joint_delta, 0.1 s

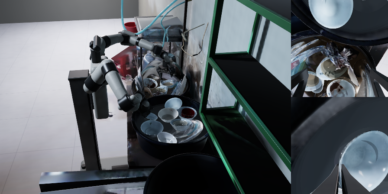R joints -48 54 -85 -127 -18 38 -50, 288 -56 165, -1 19 -98, 89 44 8, 4. L joints -73 46 -65 -98 11 56 -70, 482 174 348, 1 -9 -100, -96 -28 1, 89. Camera 99 -1529 1352, 11 82 -56, 99 -13 0

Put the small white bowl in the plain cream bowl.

R455544510431535552484496 L500500500500500500500501
